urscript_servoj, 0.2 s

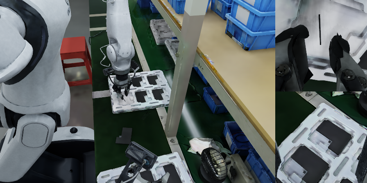R joints -147 -26 122 -98 -52 -39 -22, 317 -389 174, 67 64 -38, 69 -72 0, 81. L joints -19 -95 65 -99 153 -9 19, 290 84 33, 0 -1 -100, 94 35 0, 19. Camera 218 -654 726, 14 73 -67, 98 -19 0
servoj([-2.5701, -0.4456, 2.1314, -1.7152, -0.9026, -0.6869, -0.3815]) # right
rq_move(82) # right
servoj([-0.3250, -1.6587, 1.1274, -1.7204, 2.6728, -0.1612, 0.3349]) # left
rq_move(214) # left

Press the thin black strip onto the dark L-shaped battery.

rq_move(85) # right
servoj([-0.2968, -1.6655, 1.1360, -1.6951, 2.6783, -0.1621, 0.3290]) # left
rq_move(235) # left
